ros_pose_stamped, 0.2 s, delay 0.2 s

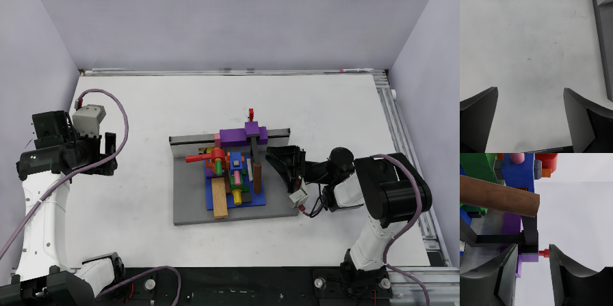R 313 -104 142, 15 99 -1, 1 1 100, 35. L 266 339 201, 63 -10 -77, -16 -99 0, 74. Camera -168 9 954, 52 0 -86, -1 -100 0
right_pose: {position: {x: 0.3133, y: -0.1042, z: 0.1418}, orientation: {x: 0.055, y: 0.708, z: 0.702, w: 0.049}}
right_gripper: {position: 0.0351}
left_pose: {position: {x: 0.2662, y: 0.3394, z: 0.2013}, orientation: {x: 0.937, y: -0.077, z: 0.341, w: 0.025}}
left_gripper: {position: 0.0739}

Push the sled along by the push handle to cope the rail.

right_pose: {position: {x: 0.3221, y: -0.1052, z: 0.1380}, orientation: {x: 0.062, y: 0.708, z: 0.701, w: 0.061}}
right_gripper: {position: 0.0357}
left_pose: {position: {x: 0.2663, y: 0.3393, z: 0.2013}, orientation: {x: 0.937, y: -0.078, z: 0.341, w: 0.026}}
left_gripper: {position: 0.0742}
